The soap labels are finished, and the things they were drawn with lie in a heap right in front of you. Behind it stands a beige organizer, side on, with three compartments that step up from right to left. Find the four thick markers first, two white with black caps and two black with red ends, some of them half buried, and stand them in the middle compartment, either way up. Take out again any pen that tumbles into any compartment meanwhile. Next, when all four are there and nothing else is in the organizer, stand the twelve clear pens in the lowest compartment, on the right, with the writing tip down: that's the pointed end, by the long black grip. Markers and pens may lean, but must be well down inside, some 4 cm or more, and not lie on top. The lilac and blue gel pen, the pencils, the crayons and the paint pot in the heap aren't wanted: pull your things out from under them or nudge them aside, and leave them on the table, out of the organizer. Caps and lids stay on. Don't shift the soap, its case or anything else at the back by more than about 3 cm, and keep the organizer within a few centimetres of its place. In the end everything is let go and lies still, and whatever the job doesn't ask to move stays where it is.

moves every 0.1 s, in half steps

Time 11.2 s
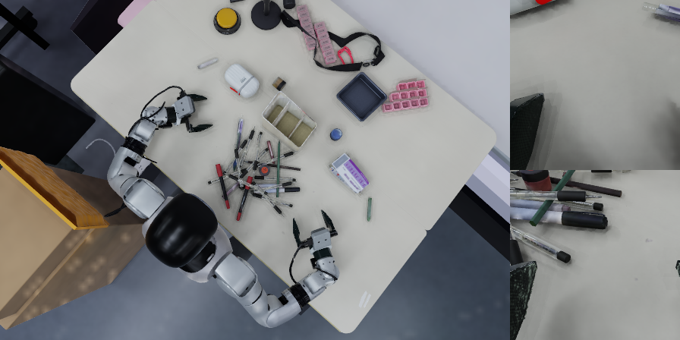C584 R534821252472535589596505528082e507793188 L461828331587545518522497402082e404797280

L506482479502514509460
L512462459504528517460
L520452442505538522460
L524452436505540522475
L523458431504540523488
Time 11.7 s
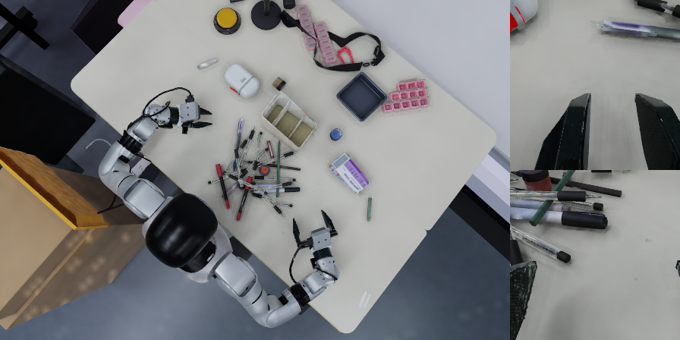C584 R534821252472535589596505528082e507793188 L464820322583556502500503400025e400791283

L524462428505540525500
L525466427505540525500
L524470428506538523500
L522476427505538525500
L522480427505538525500
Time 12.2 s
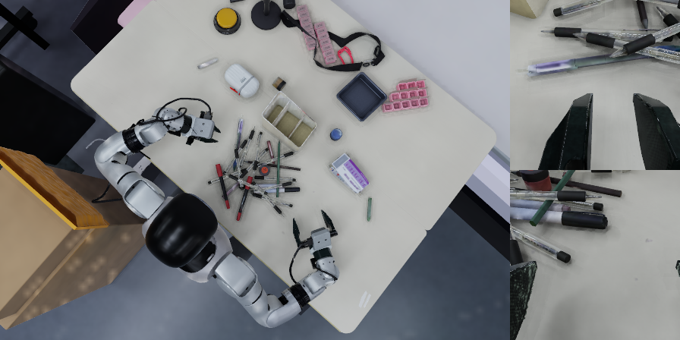C584 R534821252472535589596505528082e507793188 L471812306569570481469506405024e402784291

L520484427505538527500
L517490426503538529500
L515498428503536529500
L512502430504536530500
L511506431504536530500
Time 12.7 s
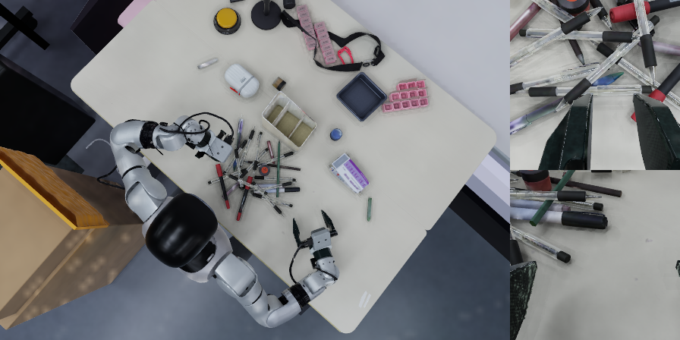C584 R534821252472535589596505528082e507793188 L477807290548581467440502420024e415778302

L508508434504536530500
L506512438504534530500
L507512445506534529500
L507514452509534529500
L507514455509534529500
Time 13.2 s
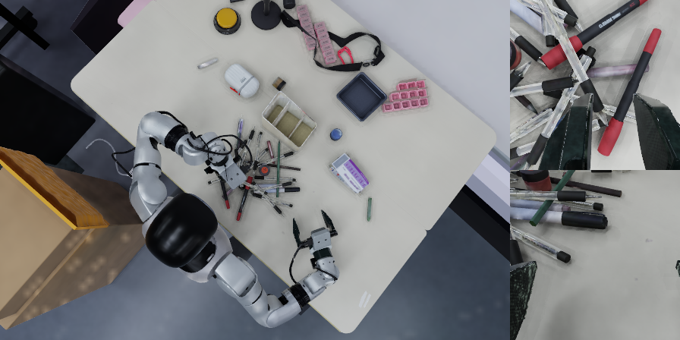C584 R534821252472535589596505528082e507793188 L479808276521589459420492440024e433774307

L505516462509532526500
L503516466509530524500
L504512483507518515500
L505510488506518513500
L505508491506518511500e535474492
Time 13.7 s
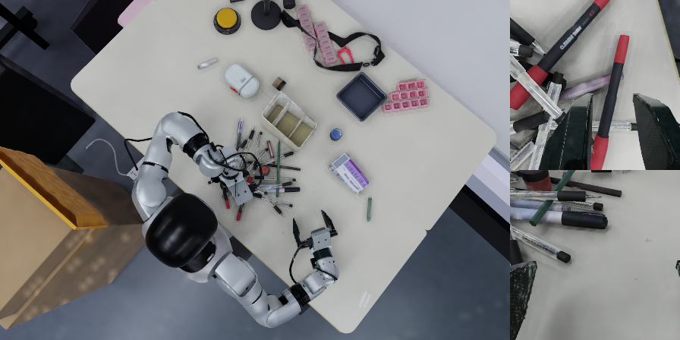C584 R534821252472535589596505528082e507793188 L479811268496592461411479460024e447770306

L507508486506522511500e538472489
L502506490503514510500
L502508490502514509500
L503506495505514509500
L502508493505518509500
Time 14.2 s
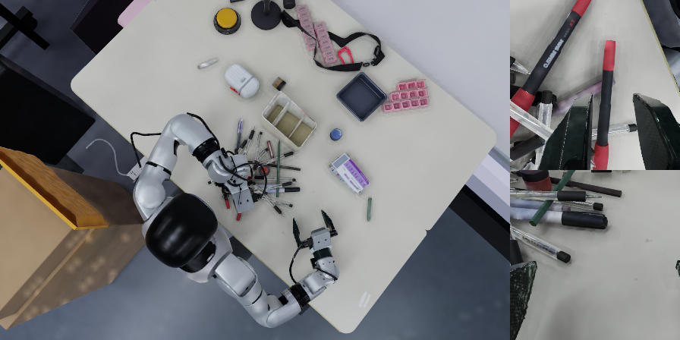C584 R534821252472535589596505528082e507793188 L478813265482592464408471472024e453767304

L503508495506518508500
L506504501505512503500
L508500504504504499500
L509498505
L512498505e504486499
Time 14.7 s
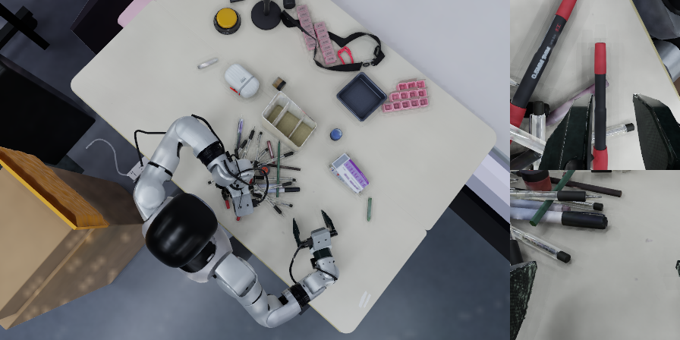C584 R534821252472535589596505528082e507793188 L478814264476591467408468478024e456766303

L512498505e504486499
L508496504
L507498502
L507498502
L505498503
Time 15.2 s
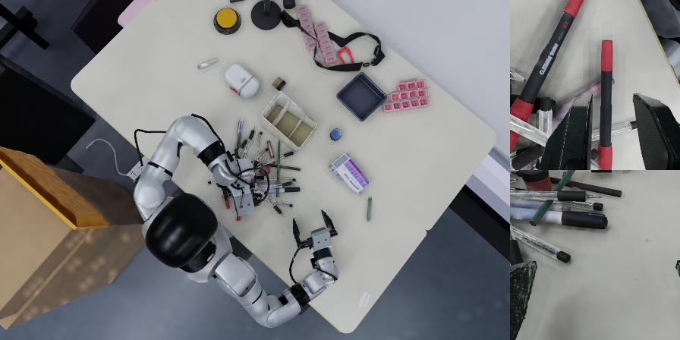C584 R534821252472535589596505528082e507793188 L479814264477592468408469477024e456765303

L503498500
hold
hold
hold
L493520498503500500500
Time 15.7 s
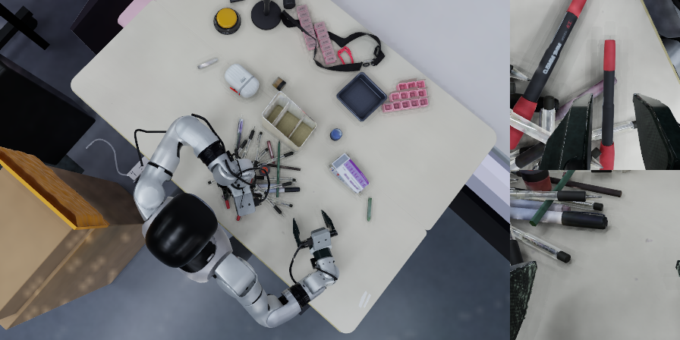C584 R534821252472535589596505528082e507793188 L479814264478592468407470477024e456765303

L486542496
L479558497505500503500
L479562497507502502500
L482554497507502502500
L483548498
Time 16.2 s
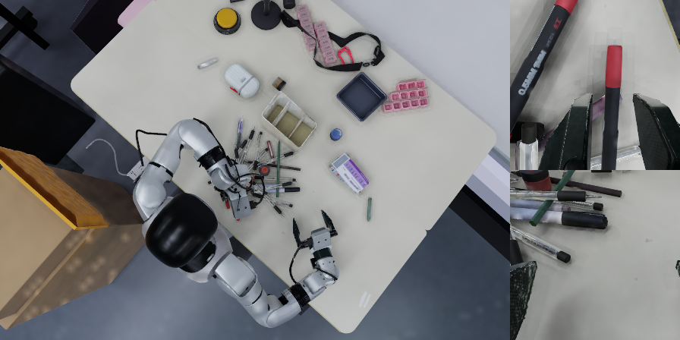C584 R534821252472535589596505528082e507793188 L476825263476592470408469476024e455772302

L486538499
L487534500
L492520499
L494512499
L497504500
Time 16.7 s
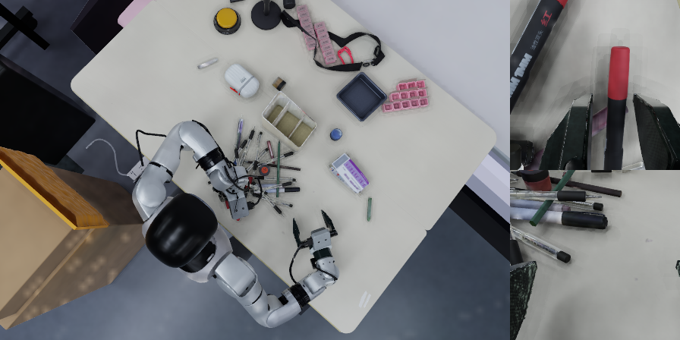C584 R534821252472535589596505528082e507793188 L474830263476593471408469476023e454775301

L496504498
L496504498500500500476
L496504498500500500476
L497502500500502500490
L497502500500502500491
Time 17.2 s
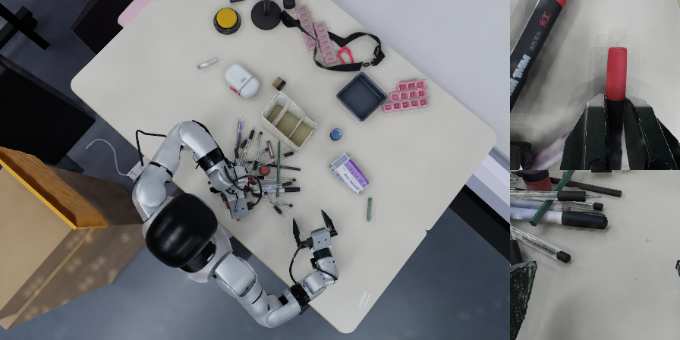C584 R534821252472535589596505528082e507793188 L474830263476593471408469476009e454775302

L497502500500500500491
L497502500500500500491
L497482500
L497464500
L500432500
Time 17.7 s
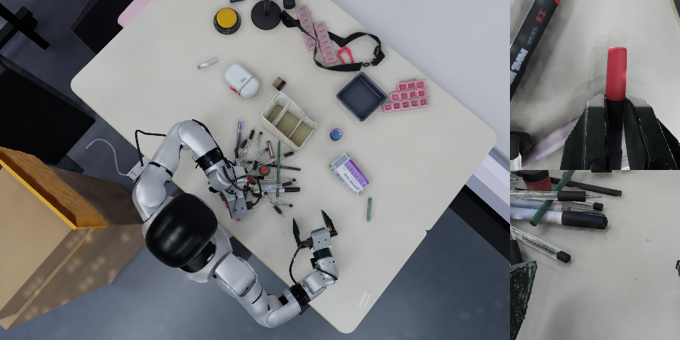C584 R534821252472535589596505528082e507793188 L474827264477593472408470476009e454773302

L503412497
L500436497
L499468496
L500490497
L503492500
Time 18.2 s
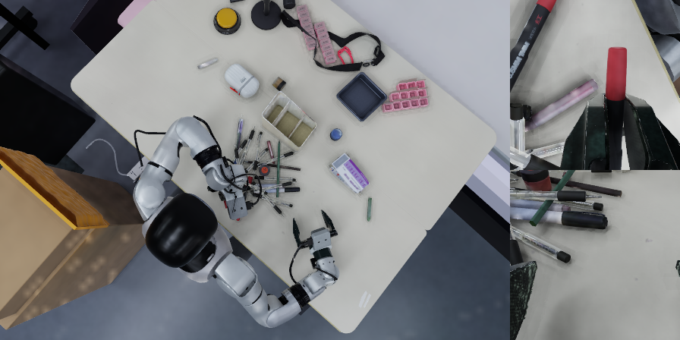C584 R534821252472535589596505528082e507793188 L474818263477593471408469476009e455768303

L503494500
L503494500
L503496500
hold
hold
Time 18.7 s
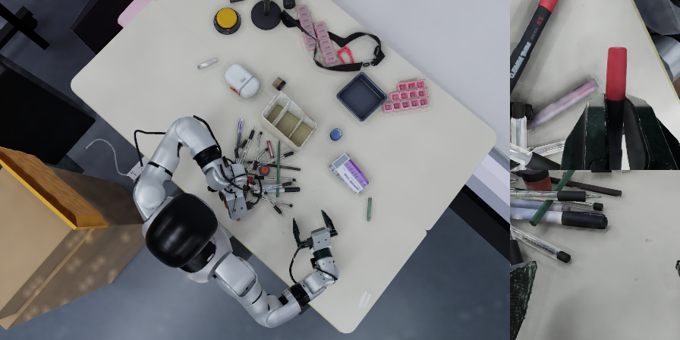C584 R534821252472535589596505528082e507793188 L474817263477593471408470476009e455767303

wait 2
L513476513502486490491
L525452526505474481491
L532438536505466475491
L535436536504464473491
L539440541505464472491
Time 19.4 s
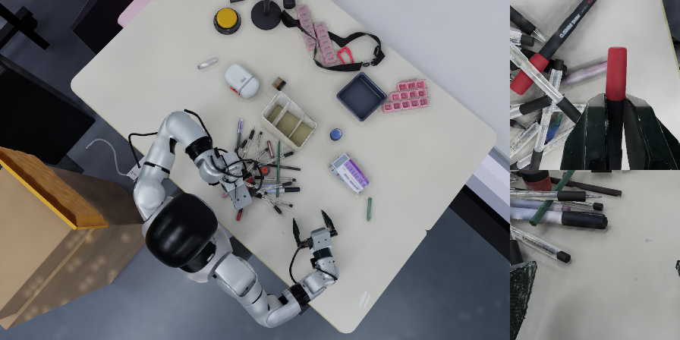C584 R534821252472535589596505528082e507793188 L479806270497596471412484456009e450763306

L541442544505464472491
L544444547505462472491
L545446548505462472491
L546448550505460472491e483476504
L547450554504460471491e483474504
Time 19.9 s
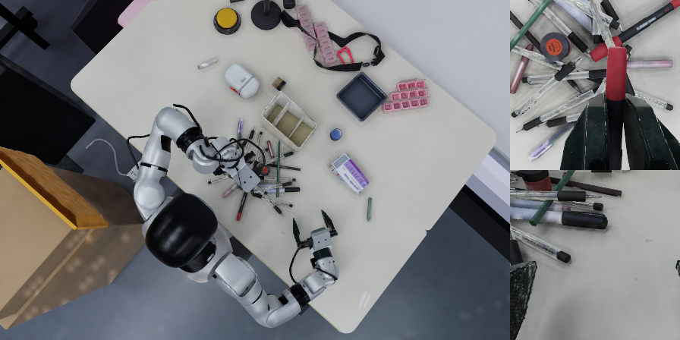C584 R534821252472535589596505528082e507793188 L488794280524595479426504433009e446758307

L543454552501462473491
L546458553504462473491
L546460553504462473491
L543462552502460475491
L543466552504460473491
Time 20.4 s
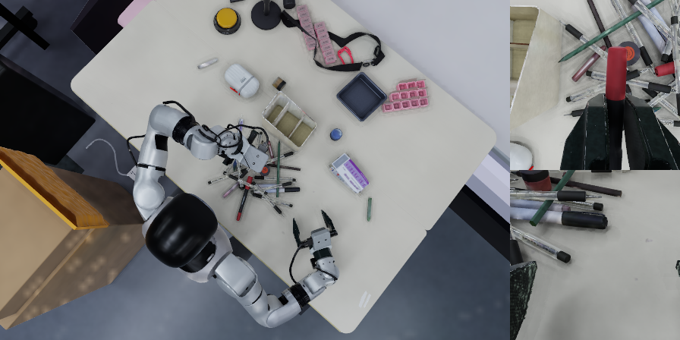C584 R534821252472535589596505528082e507793188 L498786292547588493450520416009e444754307

L542466551504460473491
L542468551504462473491
L541470549503462472491
L539474551503462472491
L537476547501462473491
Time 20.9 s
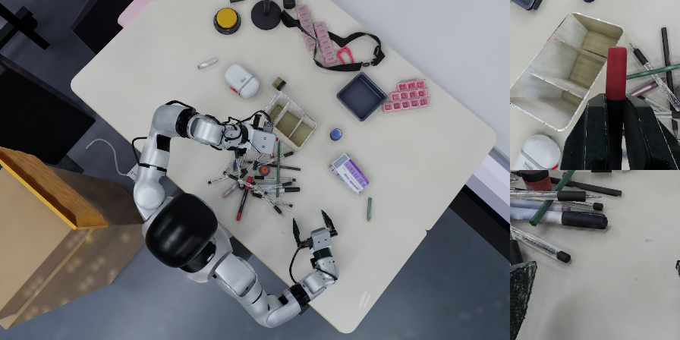C584 R534821252472535589596505528082e507793188 L507780303564576513481531407009e445755307

L538474546504462473491e497492500
L536476543504462473491e494488499
L533484543504462473491
L533488540503462472491
L530488540503460472491
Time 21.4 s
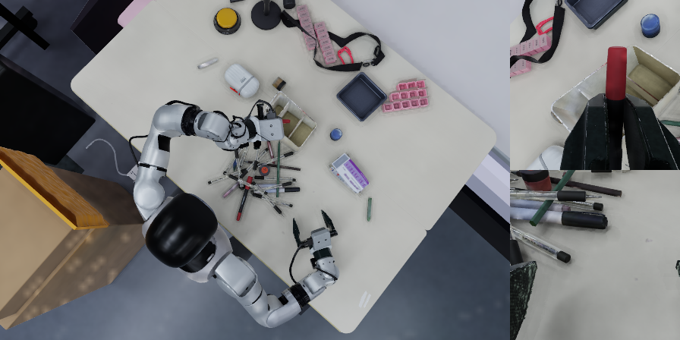C584 R534821252472535589596505528082e507793188 L514775312571561534514536408009e446756307

L529488538503460472491
L525488536505460472491
L525488536505460472491
L521488535505460472491
L519488536507460471491e531546484
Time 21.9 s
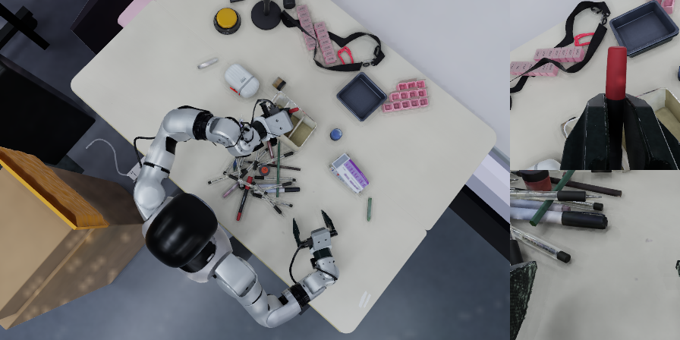C584 R534821252472535589596505528082e507793188 L520774318569546555546532417009e451762305

L515490534507460471491e533548480
L514486533509458470491
L509480536510456468491
L510488528509458470491
L506492523510460471491
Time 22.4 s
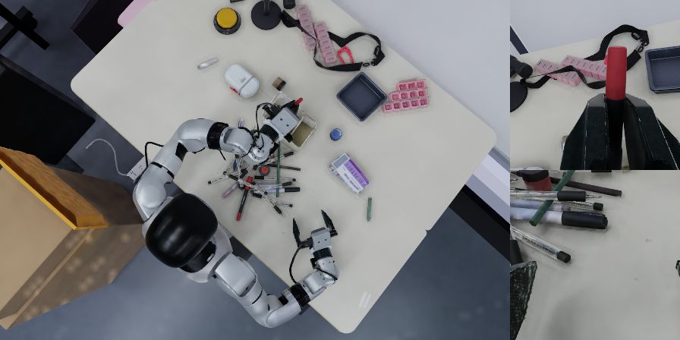C584 R534821252472535589596505528082e507793188 L523774323558530576573522435009e458770301

L505494522510460471491
L504496520510460471491
L504498517510460474491
L502514512509472482491
L499530506506486492491
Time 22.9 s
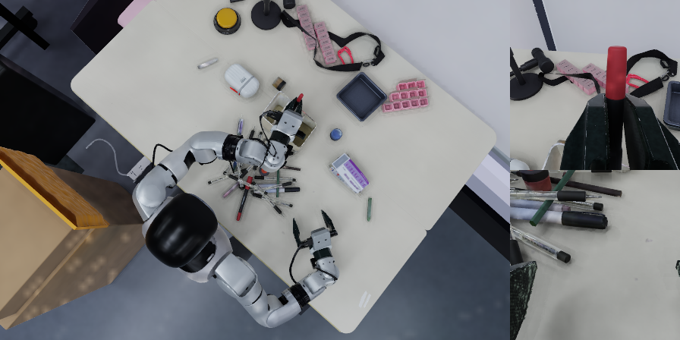C584 R534821252472535589596505528082e507793188 L525776326541519589590510457009e464775294

L498540501506496498491
L502540493e496538483
L504552486506500498491e495546475
L503556485506500498491
L501548489507500496491
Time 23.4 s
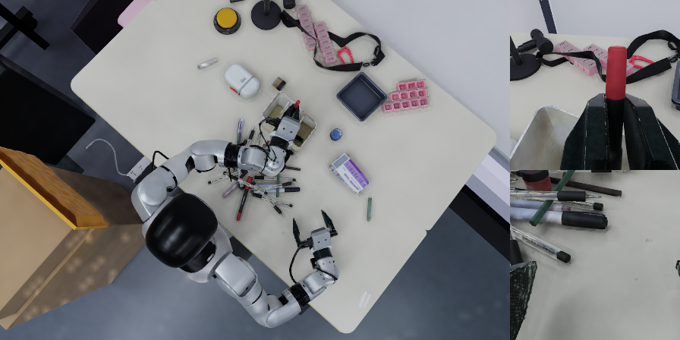C584 R534821252472535589596505528082e507793188 L524790325539519590590510459009e462783291

L502528490506502498491
L505522491506502498491
L505522488506502498491
L505526488
L505520488
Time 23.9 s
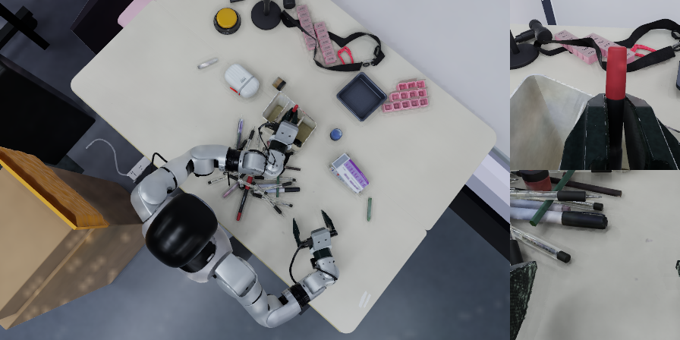C584 R534821252472535589596505528082e507793188 L524797324538518590591510459009e462787288

L507516489e499518483
L505512491e499518483
L504510492
L504506492
L505510491
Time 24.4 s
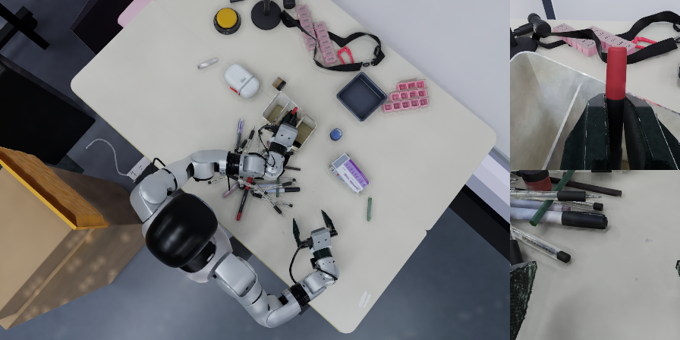C584 R534821252472535589596505528082e507793188 L524801324538518591591510460009e461790286

L507504489
L507500489
L507496489
L507496489
L507496489
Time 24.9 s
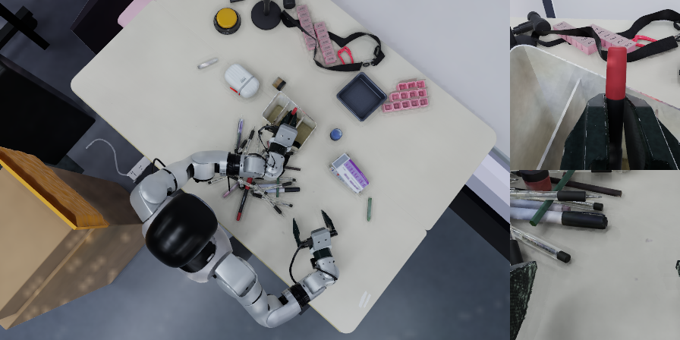C584 R534821252472535589596505528082e507793188 L524802323538518591591510460009e461790285

L507496489
L505496491
L503496495
L502498496
hold
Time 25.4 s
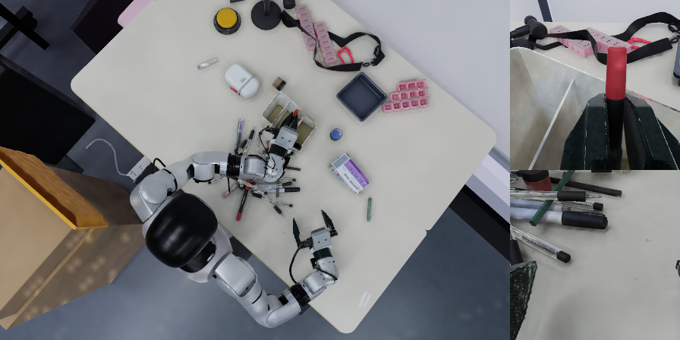C584 R534821252472535589596505528082e507793188 L524802322540516590590511458009e462790285

hold
hold
R500500500500500500460 L500500500500500500514
R500500500500500500460 L500500500500500500508
R500500500500500500460
R500500500500500500478
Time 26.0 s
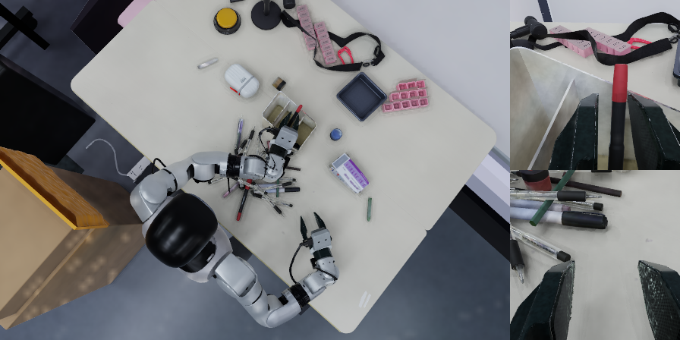C584 R534821252472535589596505528033e507793188 L524802322540516590590511458017e462790285

R500500500500500500490
hold
hold
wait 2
L489486478
L477474454
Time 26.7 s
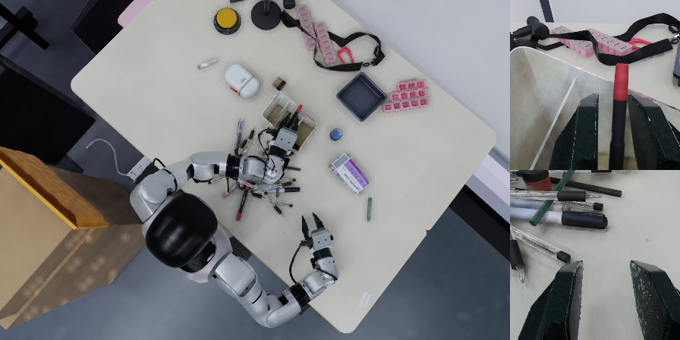C584 R534821252472535589596505528028e507793188 L523800320539516591591510459017e460791285

R495490507495488491500 L468468446498508501500
R490482513489474483500 L462470454495512504500
R484478521485464479500 L458478478492524506500e449528517
R481480521482462478500 L460486489489536509500e437526524
R480486519482462478500 L455486506489542509500
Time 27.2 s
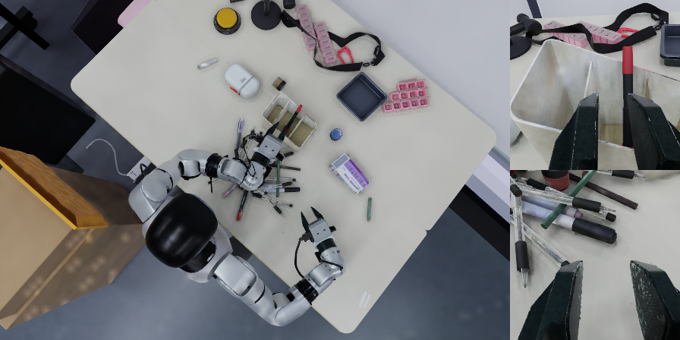C584 R532816256460546579588496547028e513789190 L514796314551522583583512446017e450796289

R480488519482462478500 L457484507489546509500
R479492522484464477500 L453492506486548509500
R481494521482464478500e539466525 L447496508485546510500
R481496521481464477500e540464529 L442496509484546508500
R481498521482464478500 L441496510484546508500e389460519
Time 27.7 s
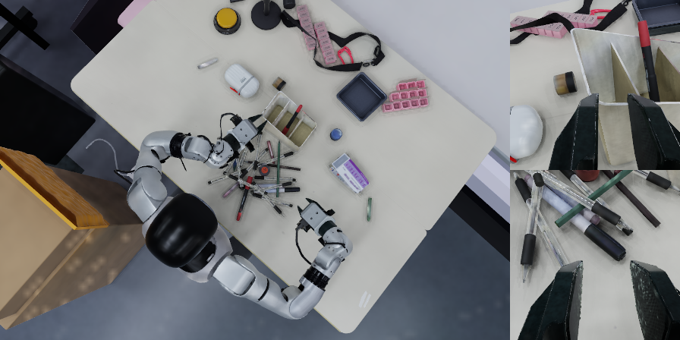C584 R529813261450563560570489570028e522783196 L501796318573534560559513420017e428791299

R478500524485464482500 L435498515485544507500e384452508
R485504520482466478500 L433496519487544506500
R492506509486478483500e522474526 L454490517491528502500
R495510507487480485500e519474523 L457484520492526499500
R490508510487476485500 L443492529490528500500
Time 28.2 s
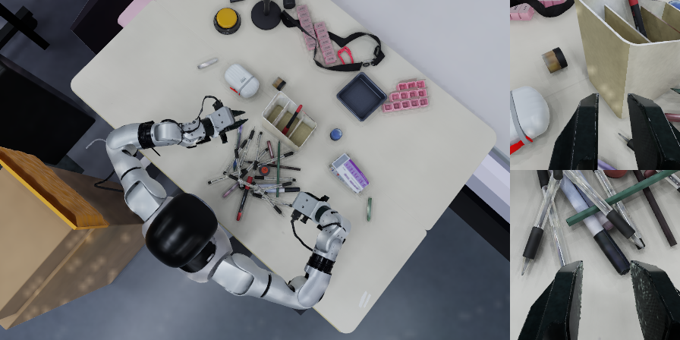C584 R525813265448575541551488585028e527779204 L488798321584544533533507406017e408780298

R490504516491478489500 L441494536494522502500
R496508511489478486500 L447488533496524498500
R498510510489476483500e514480533 L440488537496526501500
R499506511490478482500e514474533 L434494542498524504500
R499510506489480483500 L439488540498522501500
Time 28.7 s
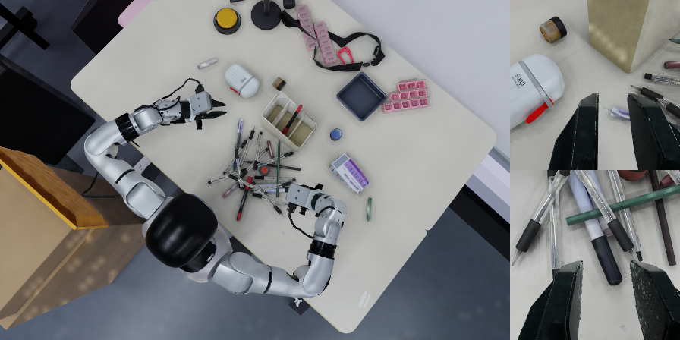C584 R523815267450583525533491594028e530776211 L475800326587548512513502401017e399771294

R498508507491484489500 L445490538498518501500
R502506506493484488500 L448494535498514501500
R505504506494488489500 L455494530500512503500
R505502506497490490500e507476515 L460494528500508503500
R505500506498492491500e507472512 L468496524500504503500
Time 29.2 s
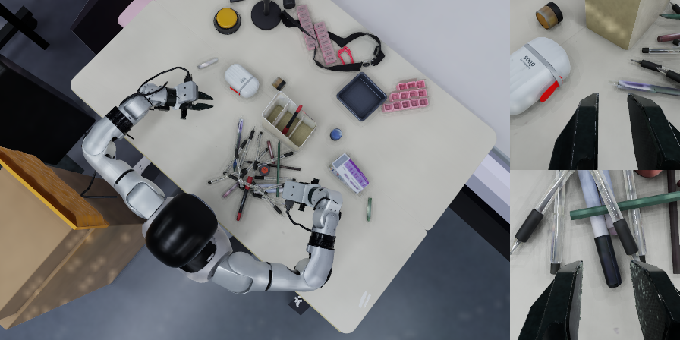C584 R523816268455588516521494597028e531774216 L466800330587550500500499400017e398770294

R499506506495486491500 L481494518
R495510509491478489500 L487492513
R500508510493478485500 L493490511
R508510506490480482500 L493490511
R509512505490478482500e503478529 L493490511
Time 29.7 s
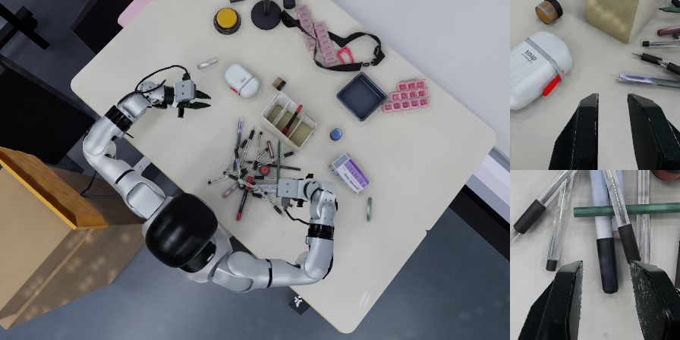C584 R522819269460592504506498600028e531773221 L465800331586551499499499400017e399770294

R509512505492476481500e503474532 L493490511
R508508501495486488500 L495490509
R502506499497496497500 L498492507
R504496507 L500496503
R503494510
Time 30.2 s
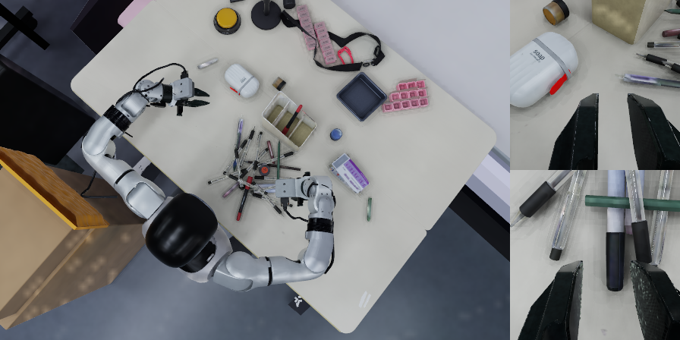C584 R522821268466594496497503600028e531770224 L464799332586550501501500400017e398769294

R503492510
R503492510
R504494507
R501496504
R500496503
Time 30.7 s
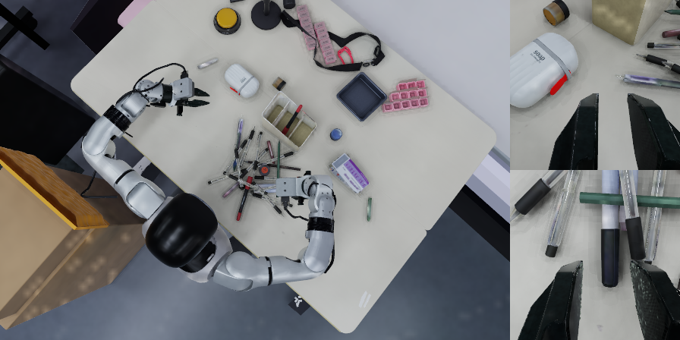C584 R523820269466594497498502600028e531770224 L464799332587550501501500400017e398769294

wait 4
R498522504
R496546508
R501558504499498498500
R506558498496498495500
R506546495
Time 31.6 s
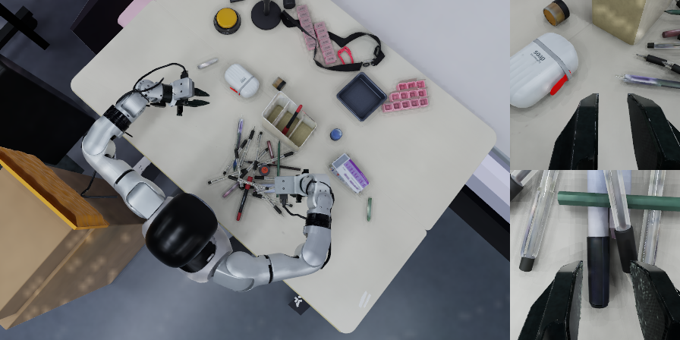C584 R522828271465594499498500600027e530773227 L464799332587550501501500400017e398769294

R504540492e498504507
R502532490e498500504
R500530484493500498500
R499526483493502501500
R497526481493502501500
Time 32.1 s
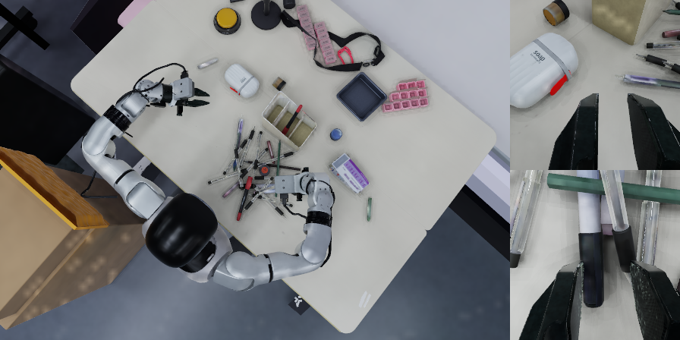C584 R522828273466594500495498600027e530773228 L464799332587550501501500400017e398769294

R497526481493502501473
R499526483492502499473
R498524478490500500486
R496524480492500499490
R496524480492500499490
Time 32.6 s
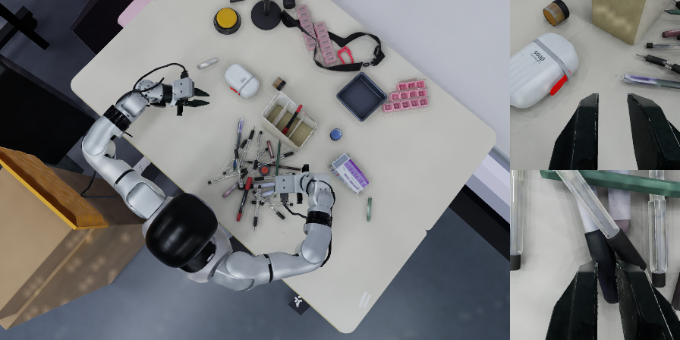C584 R523829273466594501496497600010e530773228 L464799332587550501501500400017e398769294

R496524480492502499490
R507506481490502485490
R515488480491502471490
R539486481491500474490
R558488488496500485500
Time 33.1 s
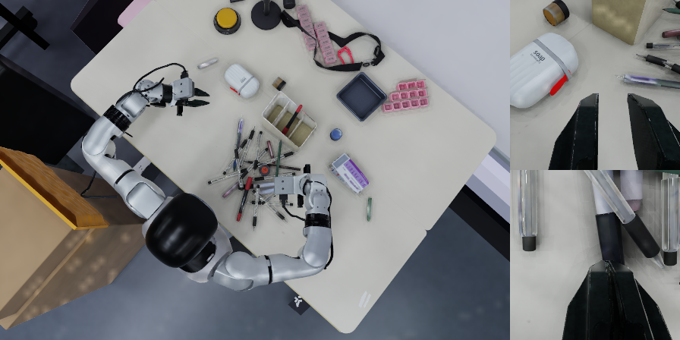C584 R526827271477597500498500600000e531770226 L464799332587550501501500400017e398769294

R568492498498498494500
R574494496
R500500500500500500500
R500500500
R493500501
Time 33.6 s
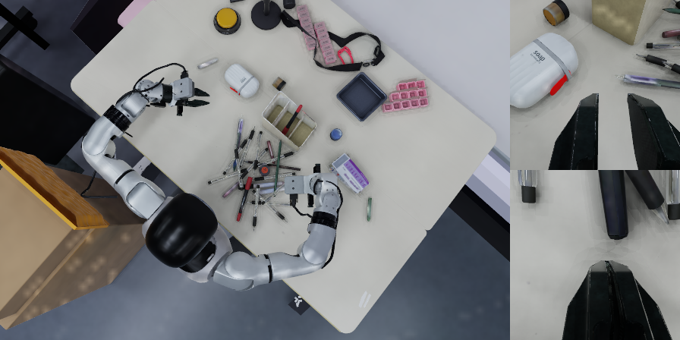C584 R533826272478598499498501600000e531770228 L464799332587550501501500400017e398769294

R508500501
R504500499
hold
hold
hold
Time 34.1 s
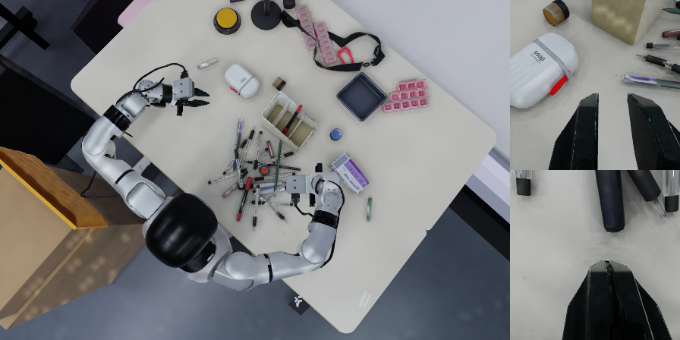C584 R534826272478598499498500600000e531769229 L464799332587550501501500400017e398769294

hold
R480480501502482496524
R463460502505468491524
R444450502507456489516
R438454500507454489500
R433462501507454489500
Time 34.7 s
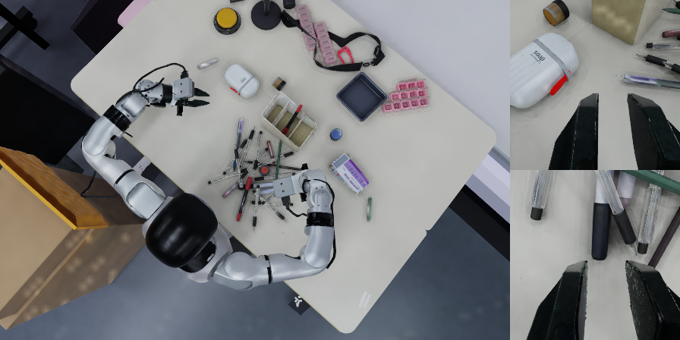C584 R526818273482598499477497597022e532766227 L464799332587550501501500400017e398769294

R433466501505454488500e501466507
R433472504507454486500e499466514
R432482496505456488500
R428494495504458492500
R432494499505456491500
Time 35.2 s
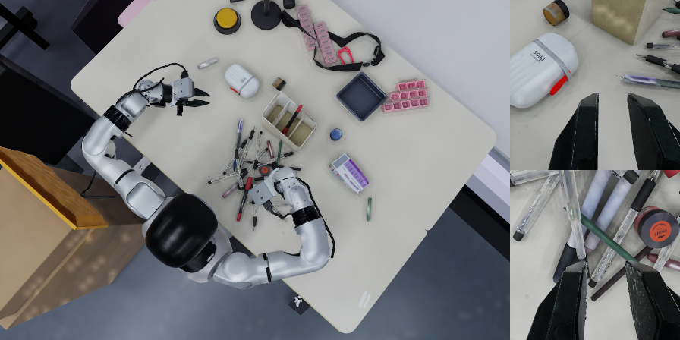C584 R509811274491600500441494581022e531760231 L464799332587550501501500400017e398769294

R439498501505456488500
R443502500505456488500e488482533
R467504498505472491500e491478520
R473512496504474492500
R471516496504472492500
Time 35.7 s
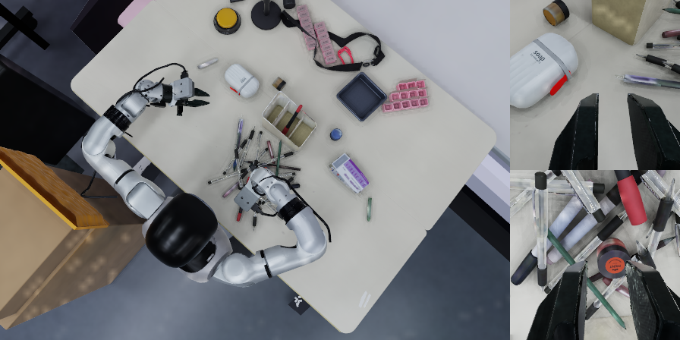C584 R499810275497600503422496562022e529757236 L464799332587550501501500400017e398769294

R474512500504474492500
R480512501505474493500
R483514501505474493500
R484514500505472493500e490492516
R490512500505480493500e492488512
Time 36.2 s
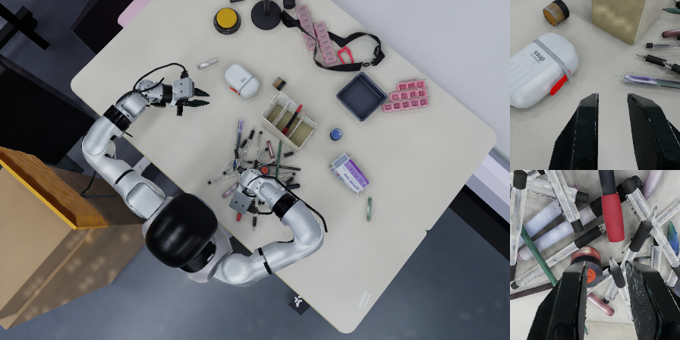C584 R494812275501600507411497545022e527757240 L464799332587550501501500400017e398769294

R494516499502480493500
R495522497502478493500
R496520498505474493500
R497518500505478493500
R499514498502486496500
